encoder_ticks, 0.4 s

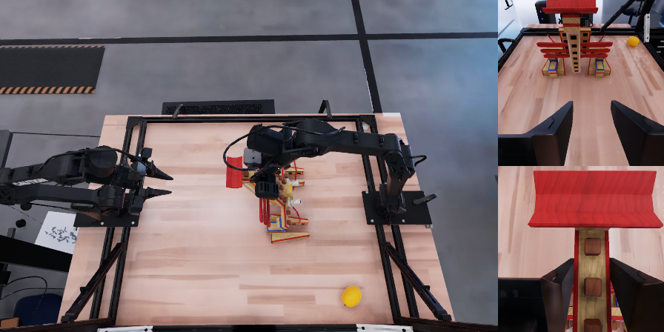R joints -4 109 117 -67 -2 -3, 23 0 262, 0 50 -87, 100 0 -1, 31. L joints 3 29 42 -42 4 0, -3 241 253, -2 -88 -48, -100 1 1, 37. Camera -301 15 1024, 42 0 -91, -1 -100 0
2008,3293,3377,1283,2024,2016,31,2079,2374,2528,1565,2089,2051,37

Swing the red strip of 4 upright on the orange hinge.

2008,3246,3340,1269,2027,2014,0,2082,2390,2530,1564,2093,2055,37
